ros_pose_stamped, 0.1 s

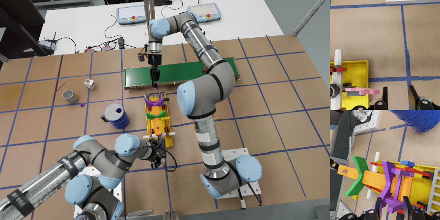R 502 7 211, -73 14 -67, 68 23 -70, 32. L 112 12 168, 0 -37 -93, -100 0 0, 31. Camera -36 -11 1019, 42 -3 -91, -11 -99 -2
right_pose: {position: {x: 0.5019, y: 0.0070, z: 0.2112}, orientation: {x: -0.586, y: -0.700, z: 0.199, w: 0.356}}
right_gripper: {position: 0.0323}
left_pose: {position: {x: 0.1122, y: 0.0120, z: 0.1680}, orientation: {x: 0.695, y: -0.694, z: 0.133, w: 0.134}}
left_gripper: {position: 0.0313}

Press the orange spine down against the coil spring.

right_pose: {position: {x: 0.4851, y: -0.0065, z: 0.2488}, orientation: {x: -0.548, y: -0.743, z: 0.175, w: 0.343}}
right_gripper: {position: 0.0322}
left_pose: {position: {x: 0.1123, y: 0.0118, z: 0.1683}, orientation: {x: 0.695, y: -0.694, z: 0.133, w: 0.134}}
left_gripper: {position: 0.0315}
